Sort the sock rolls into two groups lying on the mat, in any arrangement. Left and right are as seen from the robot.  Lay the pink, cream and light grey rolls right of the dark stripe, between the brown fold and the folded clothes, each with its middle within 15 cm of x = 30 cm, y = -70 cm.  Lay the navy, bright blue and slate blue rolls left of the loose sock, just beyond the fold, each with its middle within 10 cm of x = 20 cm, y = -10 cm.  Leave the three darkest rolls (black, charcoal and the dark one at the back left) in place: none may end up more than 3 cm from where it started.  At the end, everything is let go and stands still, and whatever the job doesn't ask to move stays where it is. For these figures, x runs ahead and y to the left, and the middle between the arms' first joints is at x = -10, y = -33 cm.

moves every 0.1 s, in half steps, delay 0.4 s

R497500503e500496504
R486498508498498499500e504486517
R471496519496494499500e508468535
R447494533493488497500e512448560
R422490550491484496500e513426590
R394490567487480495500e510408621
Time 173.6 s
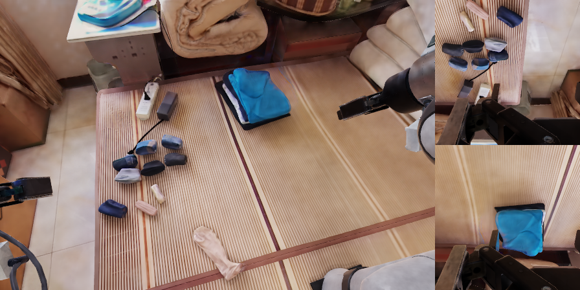C556 R582601347487588545404500472088e611557201 L412600297487588546404500473087e468558157

R368496579485478494500e499396651
R342506586481476493500e483392675
R314520586479474492500e461396695
R288536581480470490500e437406707
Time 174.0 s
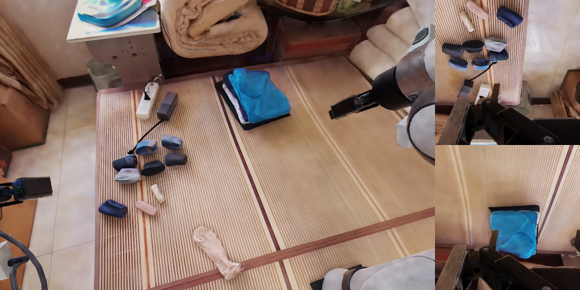C556 R578602349486589543405501468088e612554204 L412600297487588546404500473087e468558157

R264554571480468490500e412424712
R244574556478468490500e386444712
R310556540484478492500e406466655
R301568523486478492500e390484645
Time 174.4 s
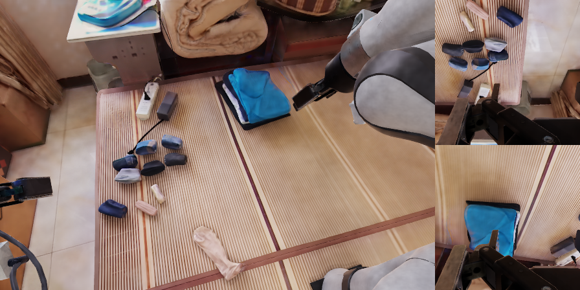C556 R555604358485593533412502453088e611540227 L412600297487588546404500473087e468558157

R285584503486476492500e374502636
R254608474484470492500e352520632
R309584475488478493500e381520601
R301606461488478493500e366536595
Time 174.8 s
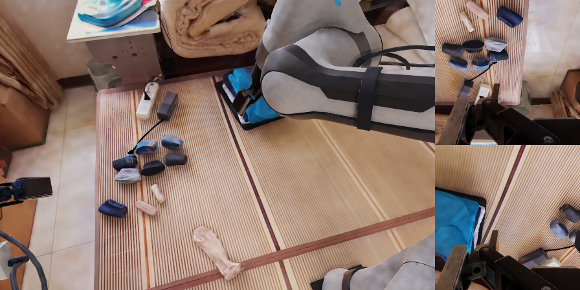C556 R522615364487597522421503439088e599531253 L412600297487588546404500473087e468558157

R301622444488478493500e357552585
R288642416486474491500e342568573
R337608434489482494500e377556550
R345616424491482495500e374568540
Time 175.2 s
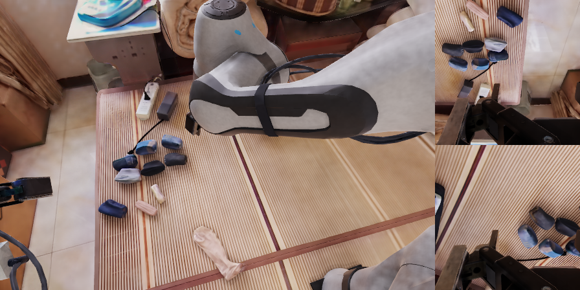C556 R495628359490598515430504428088e583532268 L412600297487588546404500473087e468558157

R359620421491484495500e379574527
R363626404491482495500e380580517
R371628394492482493500e384584508
R389616403493486495500e399580502
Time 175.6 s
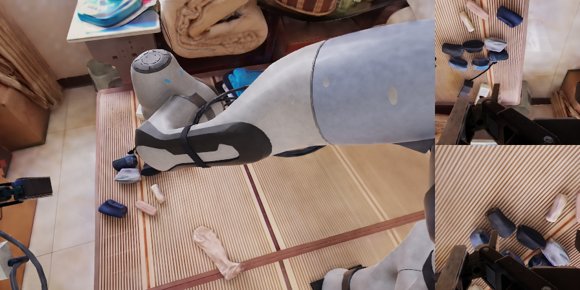C556 R466650345495600507443502418088e562540279 L412600297487588546404500473087e468558157

R411592424493490495500e419568499
R438556453496496499500e447548499
R460522481e472528500
R475500497
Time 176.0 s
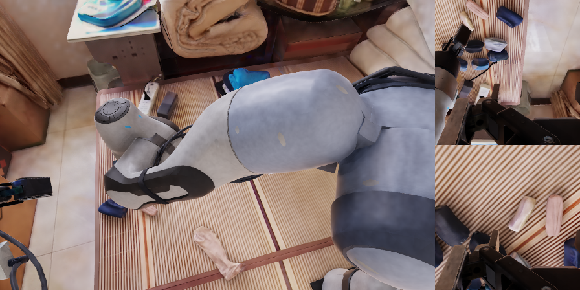C556 R451667332498600503451502413088e548549282 L412600297487588546404500473087e468558157

R482488502499504504500
R487486501497504503500
R491492501
R496496499
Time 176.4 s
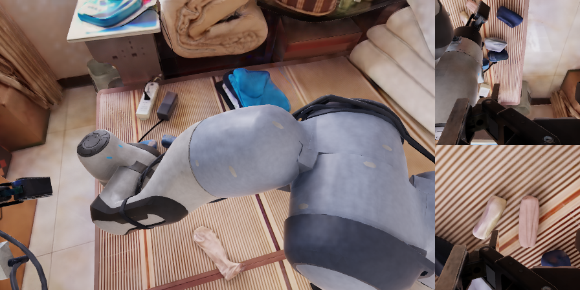C556 R442681321502600501457502410088e537558281 L412600297487588546404500473087e468558157

hold
hold
hold
hold
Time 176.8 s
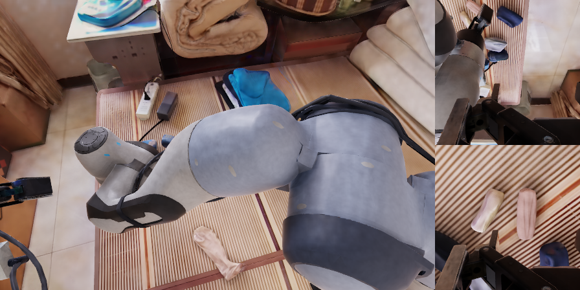C556 R439679322500600501456500410088e537558281 L412600297487588546404500473087e468558157

hold
hold
hold
R493524502500502500460
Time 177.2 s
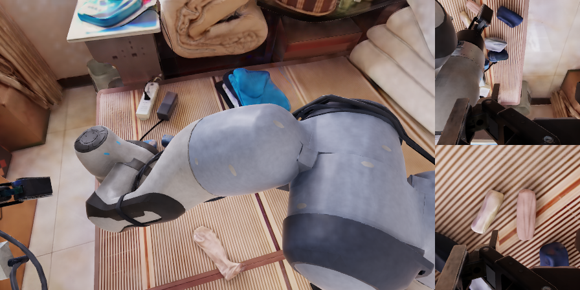C556 R440679321500600500455500411088e537558281 L412600297487588546404500473087e468558157

R486544503500504500460
R486544503500504500460
R486552503501504503476
R486550503503504503492
R488542504
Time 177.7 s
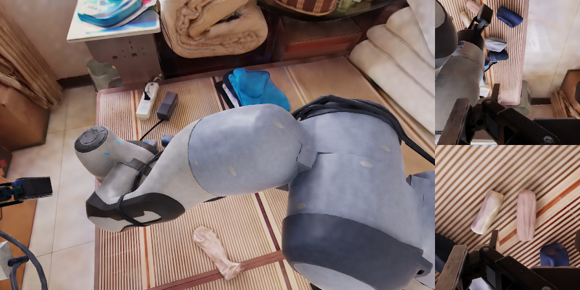C556 R440680321501600499455500411079e537558282 L412600297487588546404500473087e468558157

R490536503
R493528502
R493524502
R496520500
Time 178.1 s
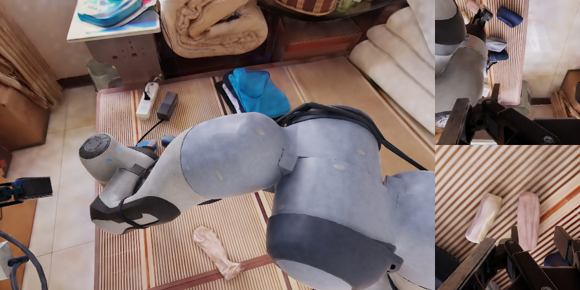C556 R439687321502600499454500411047e534562283 L412600297487588546404500473087e468558157

R496520500
R498520499
R501518498
R501514498
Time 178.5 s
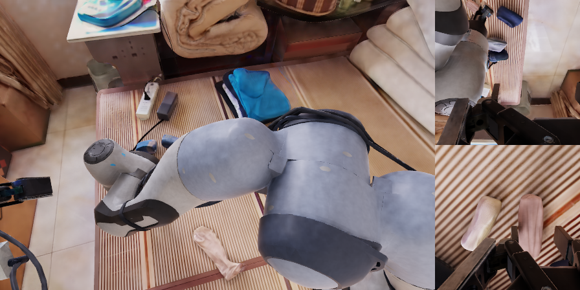C556 R439692321502600499453500412047e532564283 L412600297487588546404500473087e468558157

R501508498
R498504499
hold
hold
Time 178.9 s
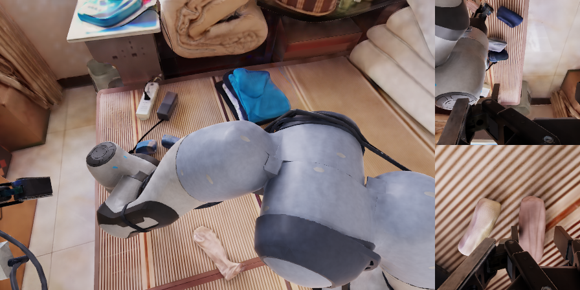C556 R440695321502600499453500412047e531566284 L412600297487588546404500473087e468558157

hold
R505502498
R506502496
R506500496
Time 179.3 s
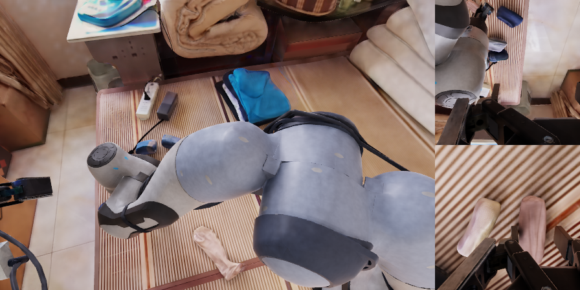C556 R439695322501600499453500412047e531566284 L412600297487588546404500473087e468558157

R505498498
R506494502
R505494504
R505494504
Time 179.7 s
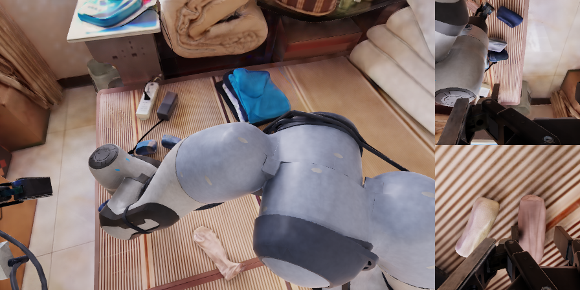C556 R439696321500600500453500412047e531566284 L412600297487588546404500473087e468558157

R505494504
R503494503
R504494501
R504494501
R504496500
R504498500
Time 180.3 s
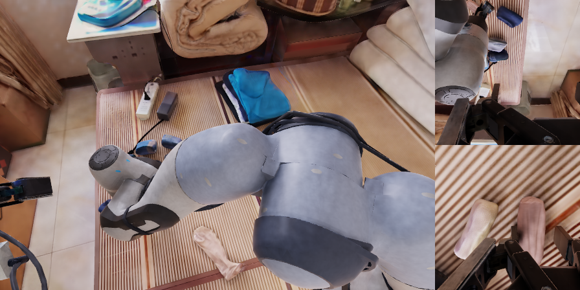C556 R439696321500600500453500412047e531566284 L412600297487588546404500473087e468558157

hold
hold
hold
hold
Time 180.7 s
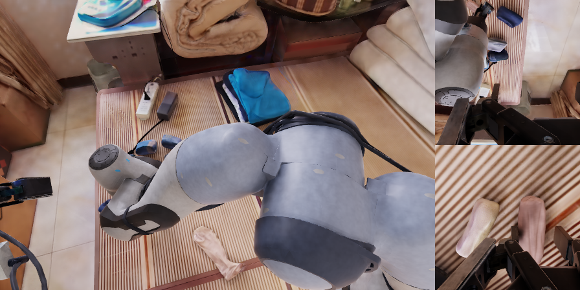C556 R439695321500600500453500412047e531566283 L412600297487588546404500473087e468558157

hold
hold
R498500499500500500460
R498500499500500500460
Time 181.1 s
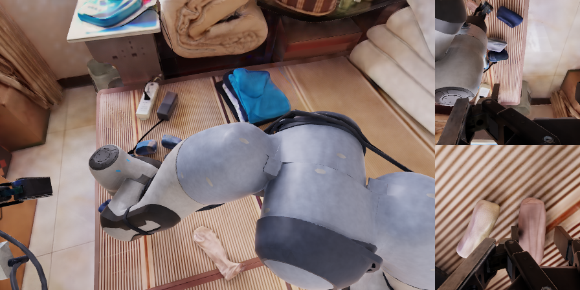C556 R440695321500600500453500412047e532565283 L412600297487588546404500473087e468558157

R498500499500500500460
R498500499500500500469
R498500499500500500473
R500500500498500499473
R500500500498500499473
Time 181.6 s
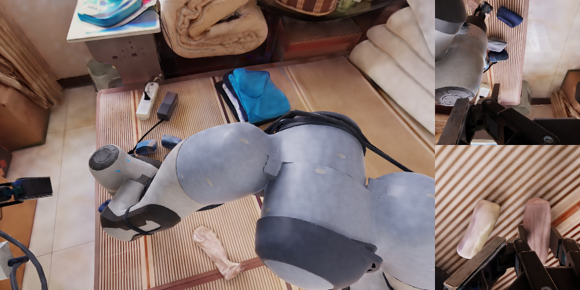C556 R440695321500600500453500412029e532565283 L412600297487588546404500473087e468558157

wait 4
R499472502
R499444502
R503418503
R509404504
R531410508499496502490
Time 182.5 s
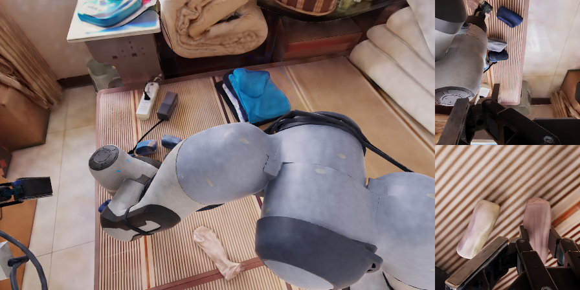C556 R440695321500600500453500412027e532565283 L412600297487588546404500473087e468558157

R553422512499494502490
R578448514499490502490
R595466514500488500490
R603480515500488500490
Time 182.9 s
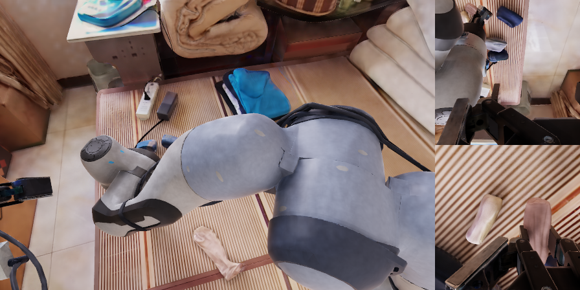C556 R440685322501600500453501412027e535560282 L412600297487588546404500473087e468558157

R601488515499486502490
R599494516500486504490
R598496518500486504490
R596496517500486504490
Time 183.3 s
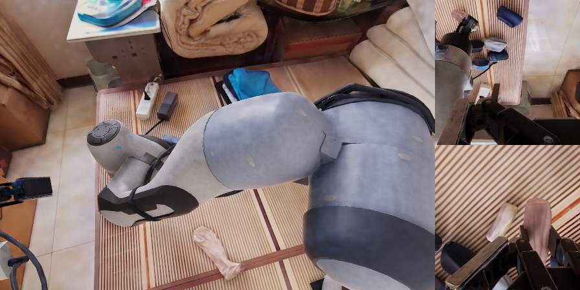C556 R447677324501600500454501411027e542553281 L412600297487588546404500473087e468558157

R596494517500486504490
R594494518502488507490
R594492518502488507490
R594492518502488507490
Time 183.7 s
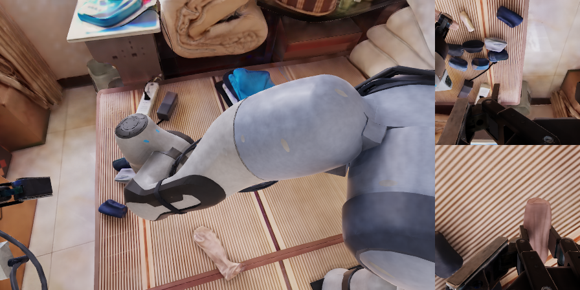C556 R463676327503600499458501409027e550547281 L412600297487588546404500473087e468558157

R592490516502488507490
R590490517502488507490 L499526508494490498500
R590490517502488507490 L501552515491480496500
R590490517502488507490 L500576523485472494500
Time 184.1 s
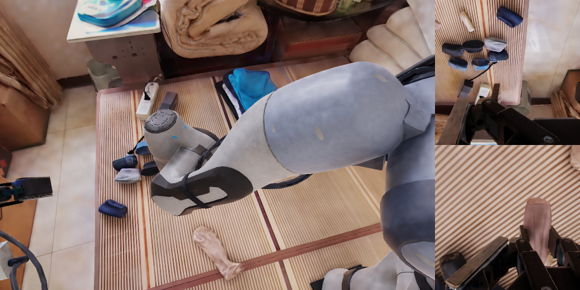C556 R477676330503600499462501408027e557542280 L412600297487588546404500473087e468558157

R589490519502488507490 L495588530482466496500
R589490519502488507490 L490594533482464496500
R589488519502488507490 L487594534483464494500
R589488519502488507490 L487592534484464492500
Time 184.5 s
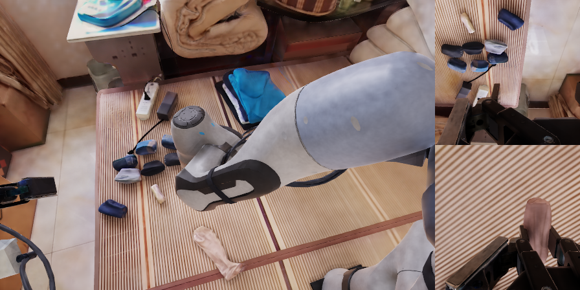C556 R491676333503600499466500406027e564539278 L413604297487589543405501469087e469557159

R588488520502488507490 L490590533485464490500
R588488520502488507490 L492590533487464489500
R587488520504488508490 L493588536487464489500
R586488522504488508490 L495586537488464487500
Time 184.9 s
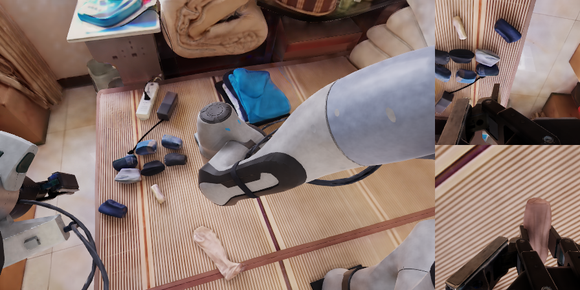C556 R505677336503600499470500405027e571536277 L413617301482593532412500453087e470549169

R586488522504488508490 L494586538488464487500
R588486522504488508490 L495584541489464485500
R589486525504486506490 L495584543489464485500
R589486525504486506490 L496586544489464483500
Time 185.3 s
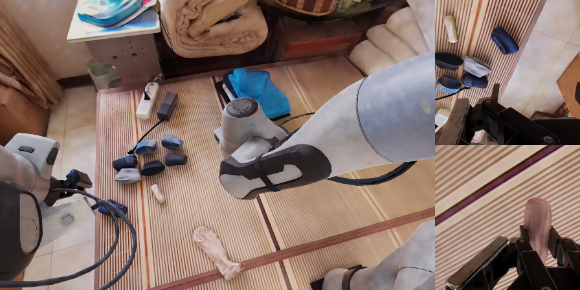C556 R519677339503600498473499404027e577534275 L413631304482596522421499439087e469540182

R589488525506486507490 L496586544489464483500
R587494524506488507490 L496588544490464481500
R587502524506488507490 L496588544490464481500
R581516524507488505490 L498588544492464482500
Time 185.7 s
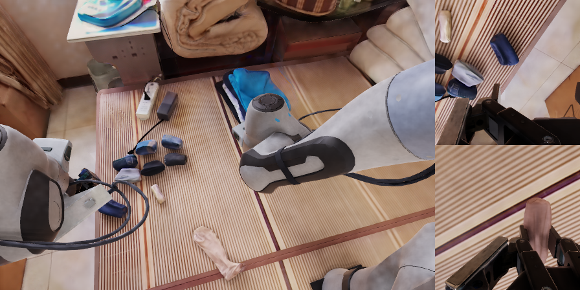C556 R533677341503600497477498403027e583533274 L413643307484598513433499426087e465534197

R574530524507486505490 L498590544492464482500
R554546520507488505490 L498586544494466483500
R536554518506490502490 L498576540496470483500
R521560519504492501490 L497564535497474486500
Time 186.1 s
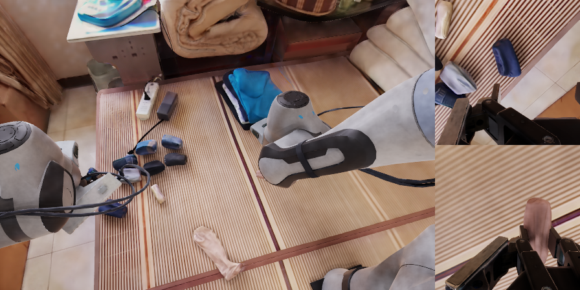C556 R546678344502600497481497402027e587532273 L413656311490599505446499416087e458531213

R510548519504494501490 L498542527499482491500
R505544521 L499532525500488494500
R500540522 L499526521501492496500
R497534520 L499522519
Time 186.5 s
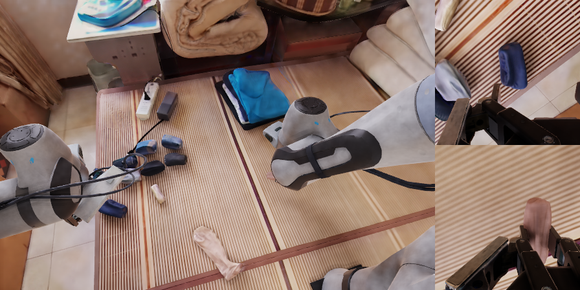C556 R555683345501600499485499401027e588532274 L413668315497600500459499409087e449531227

R495532519 L498522516
R493530519 L496522516
R492528521 L496522516
R494528521 L496522516
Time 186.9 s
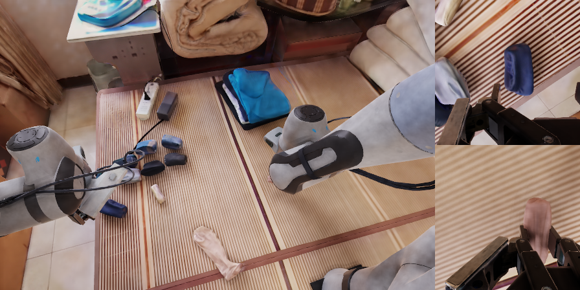C556 R556689345501600499487499401027e583534279 L413674317500600499464499407087e444533233

R493528523 L495522513
R495522524 L495516513
R497516525 L494512511
R496512526 L492506510
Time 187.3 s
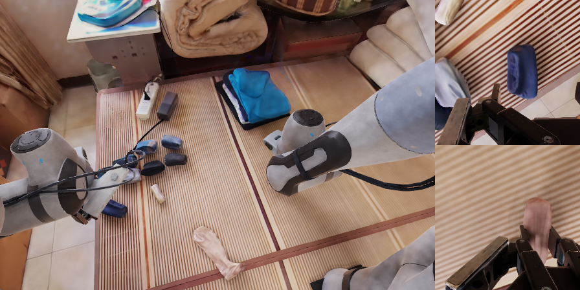C556 R556692344501600498487499401027e581535282 L414676318501600500465500406087e442533236

R496508528 L493504508
R496508528 L493502508
R496508528 L493504506
R498508523 L493504506
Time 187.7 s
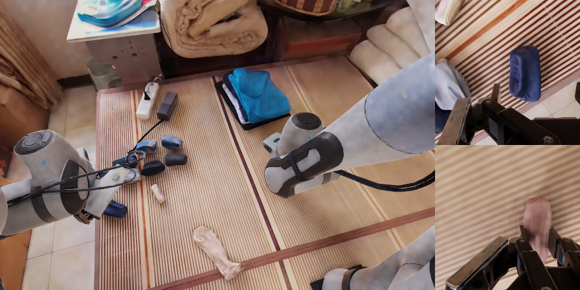C556 R556694344501600498487499401027e579536283 L414678319502600500465500406087e441534238

R499508515 L495504502
R499506508 L496502500
L497502501
hold
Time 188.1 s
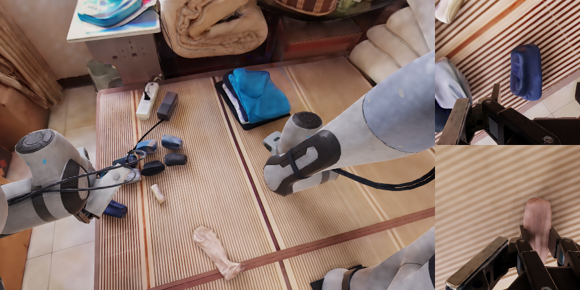C556 R556694346500600500487500401027e578536284 L413678320501600500465500406087e441534238

R499496497
R499496497
R499496497
R499496497
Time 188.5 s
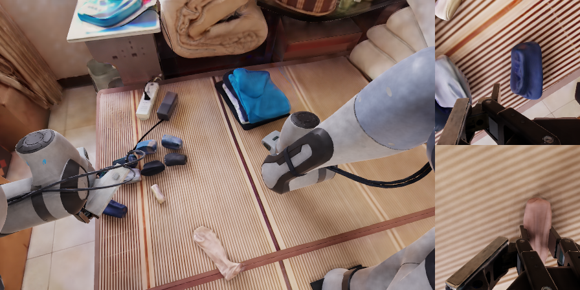C556 R556696348501600500488500401027e577537286 L413679320500600500466500406087e440534239

R499496497
R499496497
R499496497
R499496497
R499496497
R499496497
R499496497
R500496496
R500496496
R500496496
R500496496499500502516 L500522506500498500481
R500496496499500502516 L501546513500494500481
R501474496499500502516 L501564513500494500482
R503450497500500500511 L502578511
R504436495 L502572507
R507430492 L500558504
